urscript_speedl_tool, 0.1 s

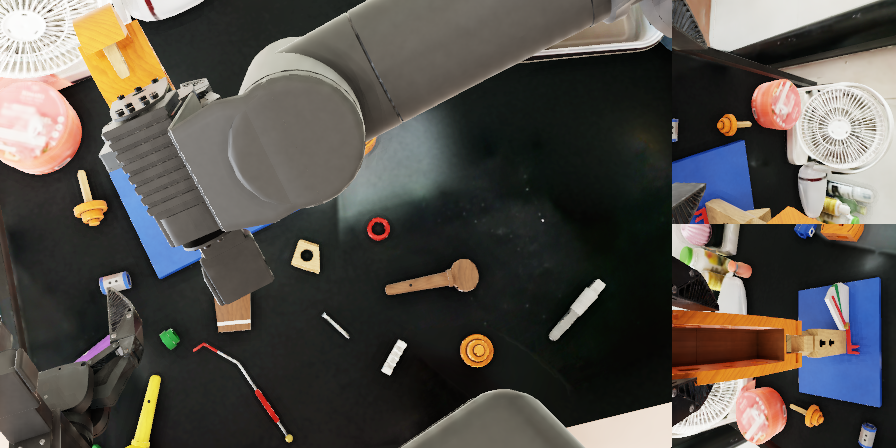R -169 676 228, -24 85 46, -89 0 -46, 54. L -280 766 63, -25 57 78, 95 1 30, 108. Camera 928, 0 98 18, 100 0 0

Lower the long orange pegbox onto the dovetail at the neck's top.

speedl(in_tool([0.013, -0.001, 0.019, 0.00, 0.00, 0.00]), a=5) # right
rq_move(224) # right
speedl(in_tool([0.000, 0.000, 0.000, 0.00, 0.00, 0.00]), a=5) # left
rq_move(0) # left
